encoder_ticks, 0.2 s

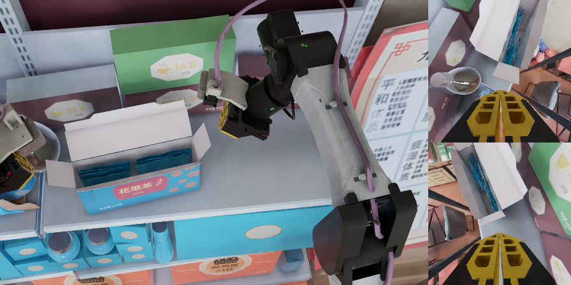R joints 6 125 132 -85 -32 -67, 440 -111 175, 11 55 -83, 97 -23 -2, 0. L joints 10 107 103 -75 33 69, 395 226 167, 25 -51 -82, -89 -45 1, 0. Camera 15 -4 856, 50 -11 -86, -14 -99 4
2121,3471,3549,1084,1681,1289,0,2159,3264,3219,1191,2427,2838,0

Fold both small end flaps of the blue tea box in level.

2124,3466,3536,1093,1682,1292,0,2158,3263,3209,1199,2425,2838,0
